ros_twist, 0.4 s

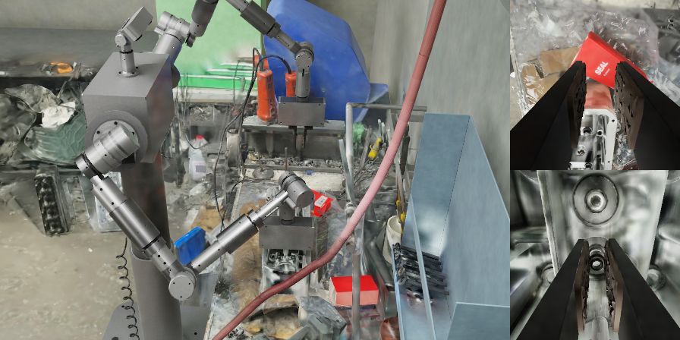R 442 -294 108, 0 0 -100, 100 4 0, 10. L 459 145 248, 0 0 -100, 100 5 0, 19. Camera 487 -1560 1301, -9 82 -56, 99 10 0

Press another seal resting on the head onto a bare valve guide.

right_twist: {linear: {x: -0.003, y: 0.000, z: 0.000}, angular: {x: 0.00, y: 0.00, z: 0.00}}
right_gripper: {position: 0.025}
left_twist: {linear: {x: 0.000, y: 0.000, z: 0.000}, angular: {x: 0.00, y: 0.00, z: 0.00}}
left_gripper: {position: 0.019}
